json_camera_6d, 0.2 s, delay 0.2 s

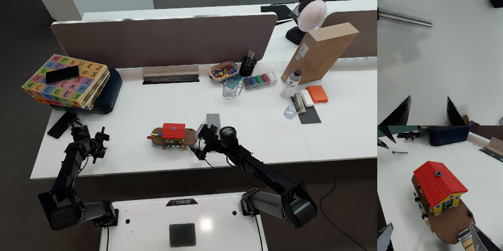R 29 61 915, -79 -18 59, 50 -75 43, 87. L -390 87 980, 10 -2 100, 28 -96 -5, 38. Camera 981, -1 -50 -87
{"right": {"position": [0.029, 0.061, 0.915], "rotation": [-0.369, -0.633, -0.681, 0.496, -0.753, 0.432], "gripper": 0.087}, "left": {"position": [-0.390, 0.087, 0.980], "rotation": [-0.954, -0.288, 0.087, 0.285, -0.957, -0.047], "gripper": 0.038}}

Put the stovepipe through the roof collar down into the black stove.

{"right": {"position": [0.029, 0.053, 0.902], "rotation": [-0.262, -0.605, -0.752, 0.494, -0.753, 0.434], "gripper": 0.088}, "left": {"position": [-0.432, 0.099, 0.998], "rotation": [-0.935, 0.337, 0.110, -0.326, -0.939, 0.108], "gripper": 0.021}}
